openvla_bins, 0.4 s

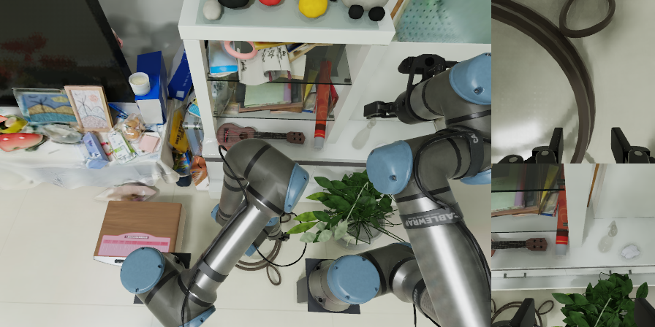R 360 -121 718, 3 0 100, 100 5 -3, 87. L 138 347 1286, 20 50 85, 96 8 -27, 47. Camera 1426, 0 -47 -88

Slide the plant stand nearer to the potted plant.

128 128 128 128 128 128 255 130 134 137 128 128 128 104
